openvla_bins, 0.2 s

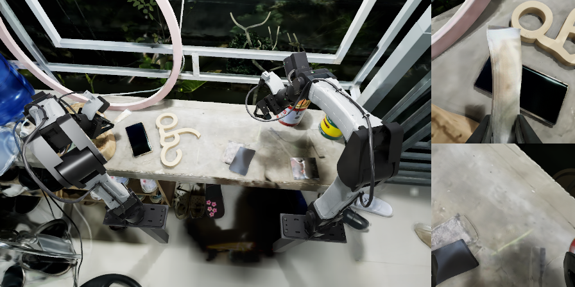R 178 -130 844, -41 15 90, 74 -53 42, 98. L -382 -70 848, 44 -5 90, 77 53 -35, 19. Camera 845, 0 -51 -86

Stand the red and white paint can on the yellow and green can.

152 122 135 121 150 153 255 87 128 135 128 111 100 18
